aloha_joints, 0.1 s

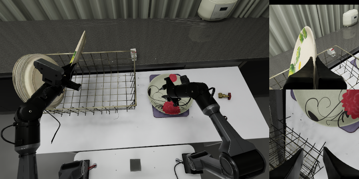R joints 12 79 -65 22 53 70, 325 -162 207, 40 38 -84, -81 -29 -51, 35. L joints 5 64 -73 -49 38 62, 348 223 434, 91 -37 -19, -41 -87 -26, 3. Camera 4 5 865, 47 -3 -88, -6 -100 0
[0.090, 1.121, -1.281, -0.848, 0.668, 1.079, 0.03, 0.207, 1.385, -1.129, 0.386, 0.933, 1.220, 0.35]

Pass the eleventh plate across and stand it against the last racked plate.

[0.213, 1.138, -1.274, -1.033, 0.755, 1.070, 0.00, 0.186, 1.423, -1.059, 0.292, 0.933, 1.291, 0.35]
